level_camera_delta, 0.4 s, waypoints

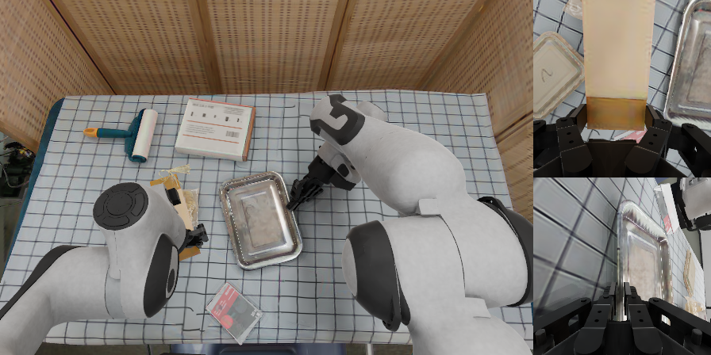R 82 845 259, -58 58 -57, -61 -77 -16, 8. L -182 719 117, 0 100 -1, 93 0 36, 63. Camera 870, 1 93 37, 100 -1 0

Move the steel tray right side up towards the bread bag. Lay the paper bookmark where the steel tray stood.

R499500505503501499493 L500500500501500501490
